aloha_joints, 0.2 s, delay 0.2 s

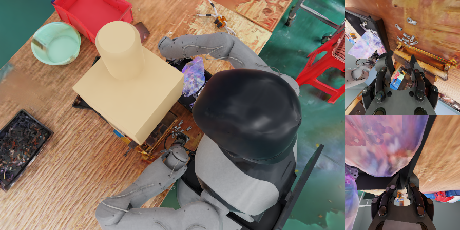R joints -4 -64 -41 -42 -37 -45 34, 507 -379 46, 2 -25 -97, 100 -8 4, 11. L joints 11 -57 33 -123 121 -32 -27, 229 -3 129, 23 -51 -83, 3 85 -52, 40. Camera 137 193 1350, 15 -22 -97, -83 -56 0
[0.184, -0.988, 0.581, -2.155, 2.104, -0.563, -0.476, 0.33, -0.069, -1.121, -0.713, -0.737, -0.648, -0.790, 0.594, 0.09]

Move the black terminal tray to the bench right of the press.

[0.184, -0.988, 0.581, -2.155, 2.104, -0.563, -0.476, 0.34, -0.067, -1.133, -0.710, -0.764, -0.653, -0.769, 0.601, 0.00]
